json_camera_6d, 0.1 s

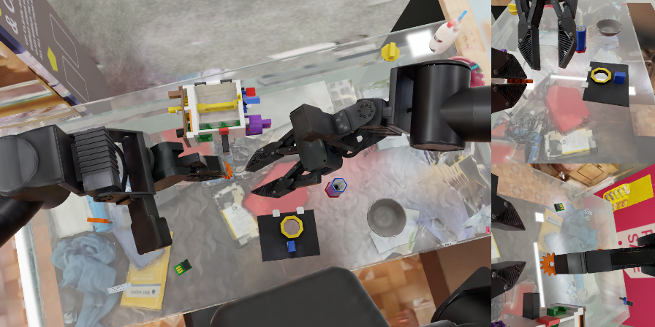R 20 29 882, -74 40 54, -24 -91 35, 39. L -47 11 859, 61 3 79, -75 35 57, 6. Camera 961, 0 -20 -98
{"right": {"position": [0.020, 0.029, 0.882], "rotation": [-0.626, -0.134, -0.768, -0.237, -0.906, 0.351], "gripper": 0.039}, "left": {"position": [-0.047, 0.011, 0.859], "rotation": [0.255, 0.938, -0.236, -0.747, 0.346, 0.568], "gripper": 0.006}}

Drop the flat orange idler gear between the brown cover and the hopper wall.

{"right": {"position": [0.020, 0.029, 0.882], "rotation": [-0.626, -0.134, -0.768, -0.237, -0.906, 0.351], "gripper": 0.039}, "left": {"position": [-0.059, -0.018, 0.829], "rotation": [0.246, 0.959, -0.141, -0.840, 0.283, 0.462], "gripper": 0.000}}
